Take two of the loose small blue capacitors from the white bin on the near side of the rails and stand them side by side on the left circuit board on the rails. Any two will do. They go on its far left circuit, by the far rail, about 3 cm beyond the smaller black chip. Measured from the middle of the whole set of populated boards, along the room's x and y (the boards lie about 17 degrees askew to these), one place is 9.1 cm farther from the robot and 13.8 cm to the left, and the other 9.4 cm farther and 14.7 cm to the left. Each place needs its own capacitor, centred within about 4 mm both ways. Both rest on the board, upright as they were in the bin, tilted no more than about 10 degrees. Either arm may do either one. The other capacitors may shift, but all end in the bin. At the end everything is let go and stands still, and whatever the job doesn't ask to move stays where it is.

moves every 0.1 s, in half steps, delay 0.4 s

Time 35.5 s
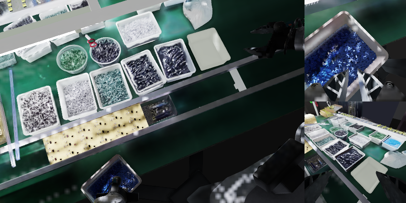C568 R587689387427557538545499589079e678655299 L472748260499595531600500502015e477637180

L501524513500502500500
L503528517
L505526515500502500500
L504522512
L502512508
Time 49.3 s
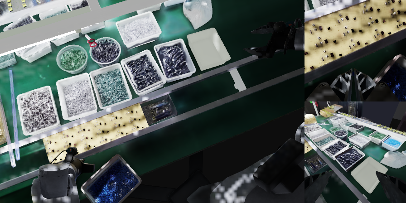C568 R587689387427557538545499589079e678655299 L433739286499593538600502498003e467656196

L463494531503486499500
L449496538503478499500
L438494548506474502500
L463494531504486501500
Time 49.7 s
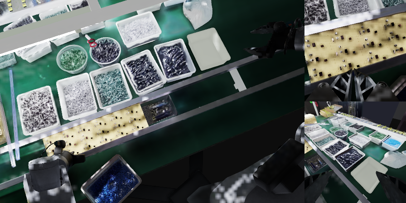C568 R587689387427557538545499589079e678655299 L424738292494592540599502512003e466659203

L468498527503490499500
L463502528503486499500
L463502531503486499500
L471500526503490499500e495494537
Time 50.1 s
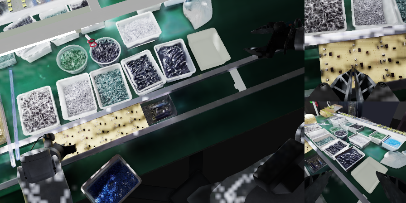C568 R587689387427557538545499589079e678655299 L414738299488591540597501526003e464662210

L474498521502492501500e495490530
L480498513
L487500513502498501500
L488502511
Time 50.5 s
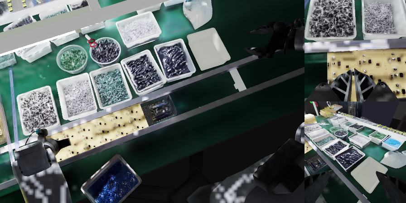C568 R587689387427557538545499589079e678655299 L408739303485590541594500534003e464663217

L486502510
L488500511502498501500
L488500511
L490502512
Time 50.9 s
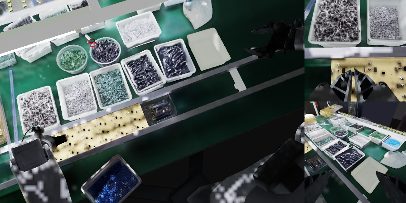C568 R587689387427557538545499589079e678655299 L404739306484590540593500537003e463662222

L492500509
L497498505e497490508
L498496503e498488503
L497496501
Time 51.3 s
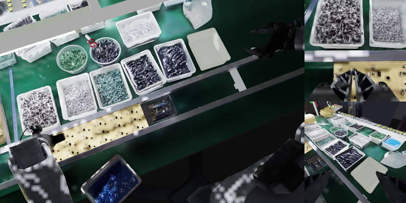C568 R587689387427557538545499589079e678655299 L402740307483590541593500538003e463663225

L497496501
hold
hold
hold
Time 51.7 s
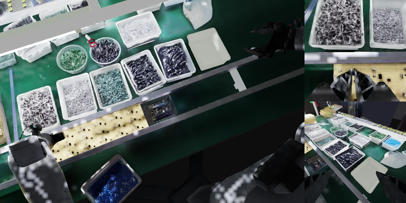C568 R587689387427557538545499589079e678655299 L401740308483590541593500538003e463662227

L498504506
L496508509
L497510512
L497508508
L498508506
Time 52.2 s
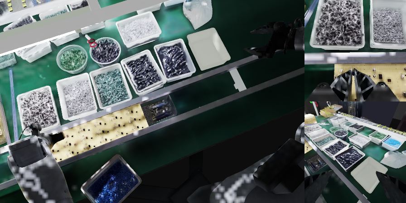C568 R587689387427557538545499589079e678655299 L401740308483590541593501538003e463662227

L498510506
L499510504
L501508503
L500506500
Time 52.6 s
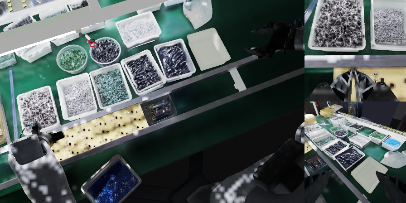C568 R587689387427557538545499589079e678655299 L400741310483589541593500538003e464662230

L502504501
L501504498
hold
hold
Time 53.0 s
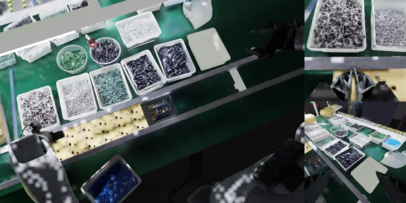C568 R587689387427557538545499589079e678655299 L400742310483589541593501538003e464663231

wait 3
L502500501500498500514
L500500500500498500512
L502498501501500498507
hold
L497490498
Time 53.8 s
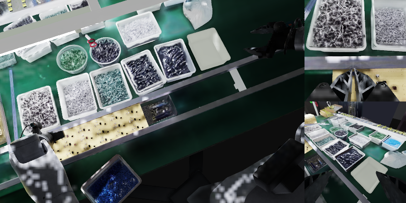C568 R587689387427557538545499589079e678655299 L400743310482590541593501538005e464663231

L497480498
L517474485500502500500
L535474472
L551484462498504499500
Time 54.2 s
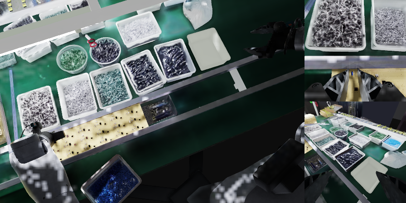C568 R587689387427557538545499589079e678655299 L400743310483590541593500538014e464663231

L559492457497506498500e499478428
L562496457497508498500e503476433
L557498453496508499500
L558500454496506499500
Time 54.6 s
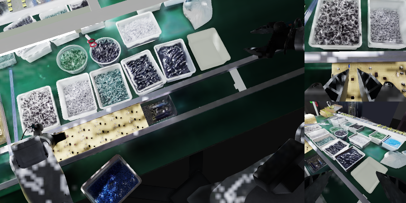C568 R587689387427557538545499589079e678655299 L404738307483590541593501537014e463661222

L562504452497506498500
L539502473
L537504472497504498500
L552504465
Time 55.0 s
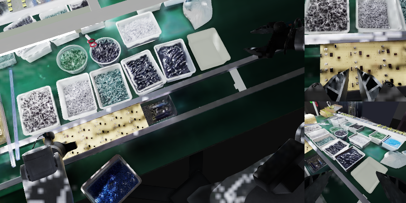C568 R587689387427557538545499589079e678655299 L416738298485591539595501533014e464657209

L561508454497506498500
L537506472
L537508472497504501500
L550510463497504501500
